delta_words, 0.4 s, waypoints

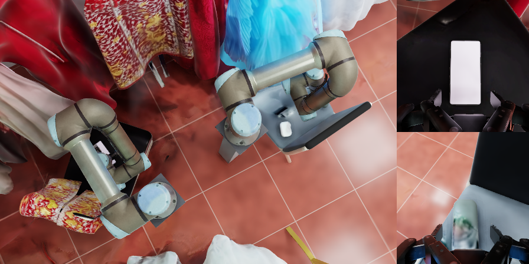R 614 2437 576, 28 94 -19, -55 0 -83, 87. L -456 2429 249, -8 99 11, 79 0 61, 88. Camera 2888, 0 99 16, 100 0 0

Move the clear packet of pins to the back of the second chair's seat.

R right 5 down 17 near 3 tipaway 0 close 40 L right 0 tipaway 0
